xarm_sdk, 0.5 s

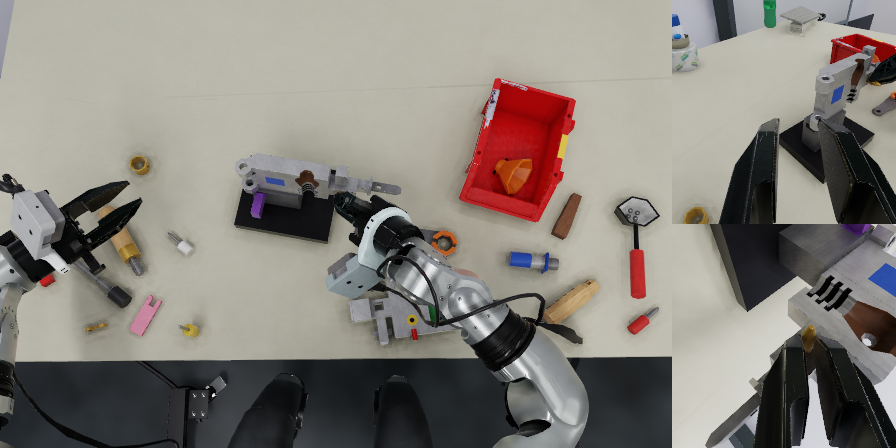R 359 3 107, 54 57 -62, 7 70 71, 7. L 321 247 183, 69 -71 -12, -72 -70 0, 22. Camera 137 -6 823, 26 2 -97, 8 -100 0
right.set_servo_cartesian([358.9, 3.5, 106.8, 131.1, 19.9, 152.9])
right.set_gripper_position(76)
left.set_servo_cartesian([321.0, 246.5, 182.6, -179.6, -83.2, -46.3])
left.set_gripper_position(231)

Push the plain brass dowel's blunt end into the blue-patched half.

right.set_servo_cartesian([361.5, 3.5, 106.8, 131.2, 19.7, 153.3])
right.set_gripper_position(0)
left.set_servo_cartesian([321.0, 246.6, 182.4, -179.0, -83.2, -46.9])
left.set_gripper_position(237)
